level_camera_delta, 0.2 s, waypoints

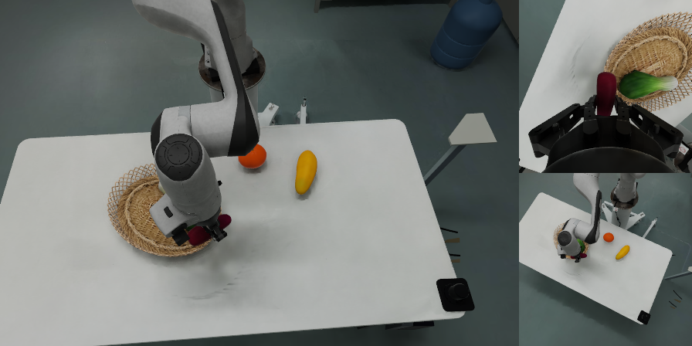R -110 759 269, 2 100 2, -61 -1 80, 35. Camera 887, 1 88 47, 100 -1 0

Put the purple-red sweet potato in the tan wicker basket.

R424499526498518501465
